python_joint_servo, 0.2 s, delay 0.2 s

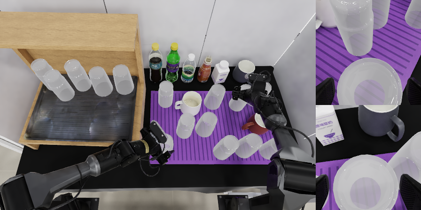R joints -12 96 -64 0 20 0, 442 -380 129, 67 -11 -73, -17 -98 -1, 80. L joints -58 86 -53 0 19 2, 223 -28 129, 36 -58 -73, -85 -53 0, 80. Camera -1 -5 865, 46 0 -89, -1 -100 -1
right.servo_j([-0.202, 1.668, -1.119, 0.001, 0.357, 0.001])
right.gripper.move(0.080)
left.servo_j([-1.007, 1.496, -0.925, -0.001, 0.327, 0.043])
left.gripper.move(0.080)

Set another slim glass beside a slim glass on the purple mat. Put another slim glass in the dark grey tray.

right.servo_j([-0.203, 1.667, -1.121, 0.008, 0.360, -0.010])
right.gripper.move(0.024)
left.servo_j([-1.004, 1.496, -0.925, -0.005, 0.327, 0.051])
left.gripper.move(0.024)
